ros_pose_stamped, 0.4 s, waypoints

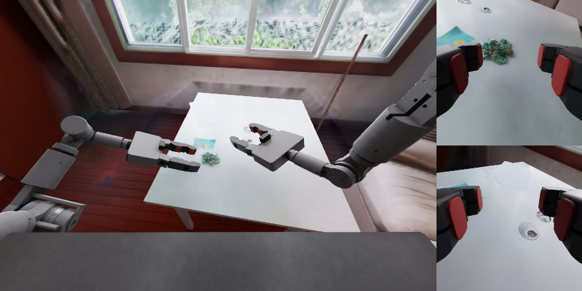R 701 -132 128, 80 46 -39, 55 -81 18, 106. L 589 115 64, 11 -87 -47, -96 -21 17, 106. Base. Camera 139 -1 665, 67 0 -75, 0 -100 0
right_pose: {position: {x: 0.7010, y: -0.1315, z: 0.1275}, orientation: {x: -0.781, y: -0.294, z: -0.543, w: 0.087}}
right_gripper: {position: 0.1060}
left_pose: {position: {x: 0.5893, y: 0.1150, z: 0.0640}, orientation: {x: 0.695, y: -0.504, z: 0.350, w: 0.375}}
left_gripper: {position: 0.1060}
base: {forward: 0.0000, left: 0.0000, turn_left: 0.000}

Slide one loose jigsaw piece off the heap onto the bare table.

right_pose: {position: {x: 0.6793, y: -0.1042, z: 0.0842}, orientation: {x: -0.745, y: -0.484, z: -0.437, w: 0.139}}
left_pose: {position: {x: 0.5887, y: 0.1136, z: 0.0629}, orientation: {x: 0.693, y: -0.505, z: 0.351, w: 0.377}}
base: {forward: 0.0000, left: 0.0000, turn_left: -0.001}
